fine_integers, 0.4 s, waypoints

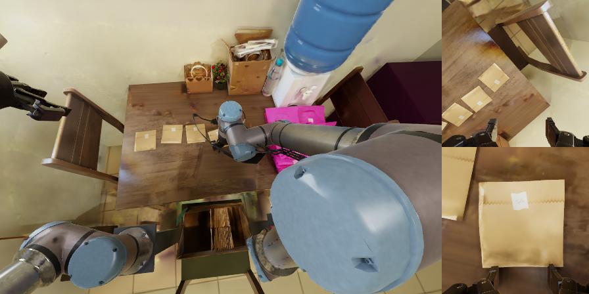R 397 -82 11, 0 0 -100, 25 -97 0, 62. L 368 366 426, 46 -1 -89, 57 77 29, 62. Camera 71 -7 769, 40 -7 -91, -9 -100 3
39714,-8232,1053,-31165,-3890,-33,6193,36802,36585,42577,9162,25244,2085,6242

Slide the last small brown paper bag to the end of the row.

41785,-7322,965,-31319,-2261,-44,6160,36814,36583,42599,9159,25246,2082,6179
